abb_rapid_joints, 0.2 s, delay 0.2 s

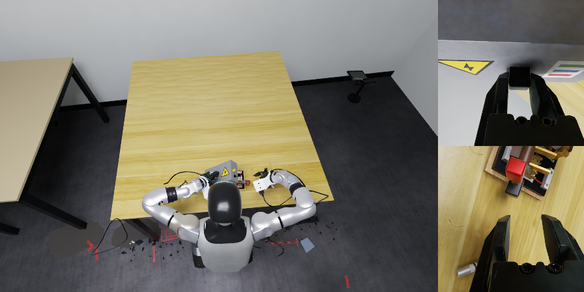R joints -87 -93 97 -2 18 -29 32, 281 -171 92, 34 54 -78, 76 34 56, 31. L joints -82 76 -71 -43 33 13 -41, 290 33 148, 63 -50 -59, 2 77 -64, 20. Camera -199 20 1181, 53 -1 -85, -3 -100 -1
T_ROB_R: MoveAbsJ [-87.2,-93.0,96.5,-2.1,18.1,-29.0,31.8], vmax, fine, tool0;
T_ROB_R: g_MoveTo 31.4;
T_ROB_L: MoveAbsJ [-81.8,75.9,-71.2,-43.1,32.8,13.4,-41.2], vmax, fine, tool0;
T_ROB_L: g_MoveTo 20.0;

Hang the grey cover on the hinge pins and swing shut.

T_ROB_L: MoveAbsJ [-80.3,73.6,-72.0,-42.4,35.1,14.6,-41.6], vmax, fine, tool0;
T_ROB_L: g_MoveTo 6.1;
